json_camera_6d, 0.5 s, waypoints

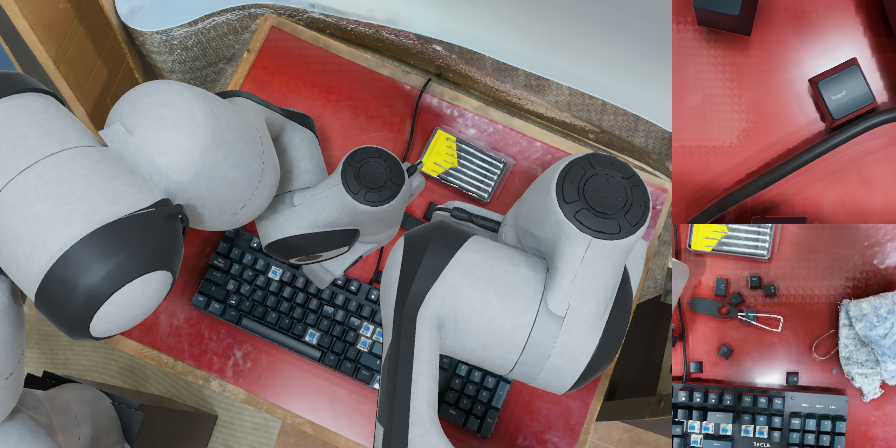R 186 47 877, -2 24 97, 94 33 -6, 78. L 39 18 1178, 0 25 97, -70 69 -18, 14. Camera 1166, 0 -24 -97
{"right": {"position": [0.186, 0.047, 0.877], "rotation": [0.340, -0.911, 0.233, 0.940, 0.334, -0.065], "gripper": 0.078}, "left": {"position": [0.039, 0.018, 1.178], "rotation": [0.712, 0.680, -0.171, -0.702, 0.691, -0.176], "gripper": 0.014}}

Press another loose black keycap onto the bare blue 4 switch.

{"right": {"position": [0.186, 0.047, 0.877], "rotation": [0.340, -0.911, 0.233, 0.940, 0.334, -0.065], "gripper": 0.078}, "left": {"position": [0.010, 0.017, 1.127], "rotation": [0.803, 0.578, -0.148, -0.596, 0.780, -0.192], "gripper": 0.011}}
